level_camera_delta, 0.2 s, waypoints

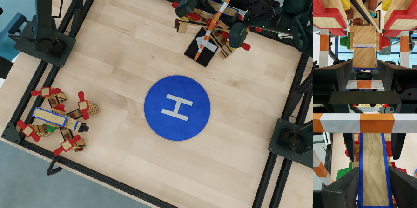R 164 545 372, 72 51 -46, -53 -2 -85, 31. L 189 537 355, -76 43 49, -53 1 -85, 46. Camera 766, -1 99 15, 100 1 0

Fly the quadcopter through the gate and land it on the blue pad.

R501495499500501498489 L501504499499500499502
